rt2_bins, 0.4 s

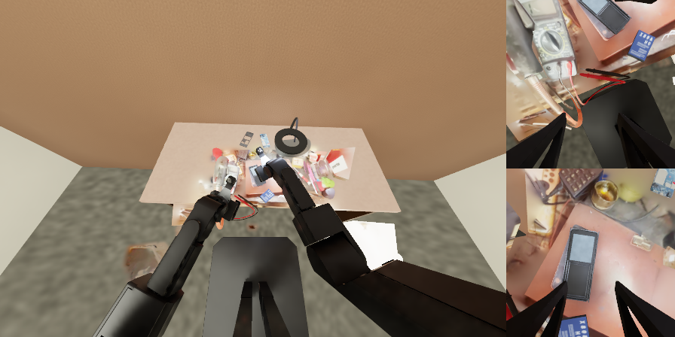R 552 -32 74, 39 21 -90, 52 -86 2, 57. L 380 114 128, 38 -18 -91, -43 -90 0, 61. Base. Camera 217 25 683, 50 -1 -87, 0 -100 1

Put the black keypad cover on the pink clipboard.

0 126 135 119 130 135 105 107 128 128 128 128 128 128 99 128 128 128
